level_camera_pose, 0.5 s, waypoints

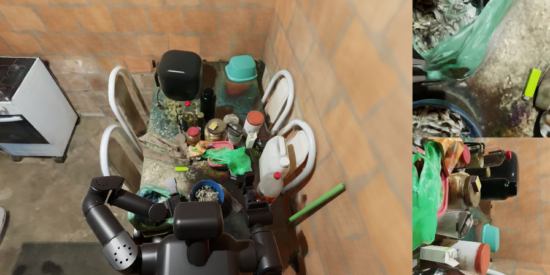R 204 1153 557, -16 24 96, 99 0 17, 107. L -110 1235 381, 3 94 33, 95 -13 30, 14. Camera 1379, 2 84 55, 100 -2 0
R551788389484524596599500517107 L473809345503594533595487530014

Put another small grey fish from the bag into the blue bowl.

L463810341500595532595489530015
